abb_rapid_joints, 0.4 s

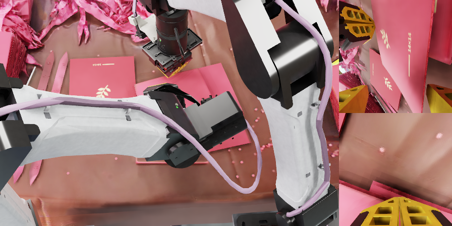R joints 29 121 90 -59 0 -7, 346 -40 39, 0 0 -100, 58 -81 0, 0. L joints -68 95 53 -35 -45 17, 221 -11 85, 71 12 -70, -69 -11 -72, 60. Camera -126 -6 724, 47 -3 -88, -7 -100 -1
T_ROB_R: MoveAbsJ [28.9,121.1,89.6,-58.7,-0.3,-6.9], vmax, fine, tool0;
T_ROB_R: g_MoveTo 0.0;
T_ROB_L: MoveAbsJ [-68.0,95.1,52.8,-35.4,-44.7,17.5], vmax, fine, tool0;
T_ROB_L: g_MoveTo 59.9;

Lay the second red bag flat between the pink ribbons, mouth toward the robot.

T_ROB_L: MoveAbsJ [-67.9,94.7,54.7,-37.5,-49.3,17.8], vmax, fine, tool0;
T_ROB_L: g_MoveTo 60.4;
